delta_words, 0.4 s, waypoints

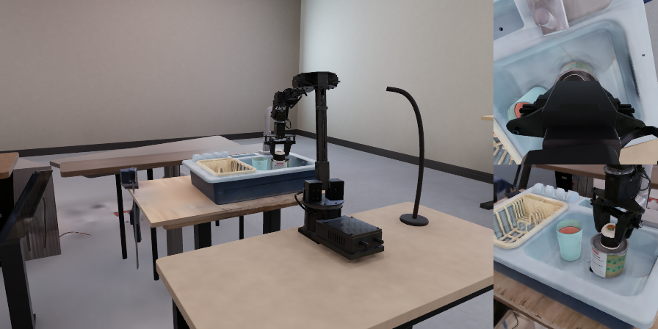R 106 242 1188, -1 100 1, 99 0 10, 33. Camera 326, 0 23 97, 100 0 0

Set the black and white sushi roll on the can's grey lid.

R down 3 away 1 tipaway 0 open 14
